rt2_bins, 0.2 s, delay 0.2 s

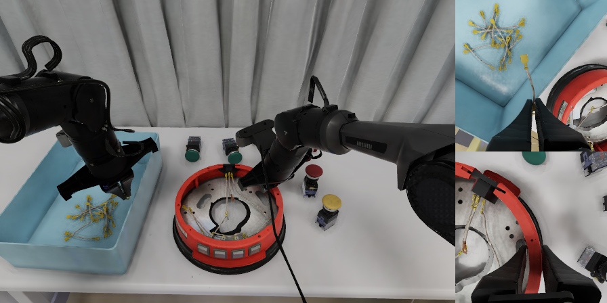R 452 -102 62, 32 12 -94, 47 -88 5, 18. L 369 171 135, 16 -3 -99, 58 -80 12, 3. Camera -2 -16 552, 75 0 -66, -1 -100 -1

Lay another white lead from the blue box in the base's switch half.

0 128 128 128 128 128 128 223 124 88 120 128 127 125 255
